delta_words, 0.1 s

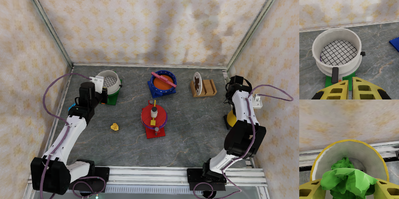R 521 830 409, 64 76 -6, -11 1 -99, 46. L -227 769 503, 14 54 83, 99 0 -16, 0. Camera 995, 2 87 50, 100 -2 0

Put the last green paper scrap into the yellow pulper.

R right 0 close 38 L right 0
